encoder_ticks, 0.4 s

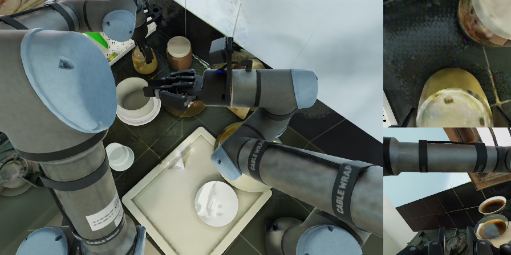R joints -46 -96 -136 42 130 22, 335 76 342, 10 98 -14, 86 -15 -49, 30. L joints -90 -122 -89 -58 90 60, 661 169 57, 0 -1 -100, -86 -50 0, 87. Camera 74 -5 759, 38 -1 -93, 0 -100 1
1526,957,498,2521,3524,2303,30,1023,660,1030,1384,3068,2725,87

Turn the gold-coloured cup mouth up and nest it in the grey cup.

1526,957,498,2521,3524,2303,30,1024,660,1029,1386,3067,2727,45
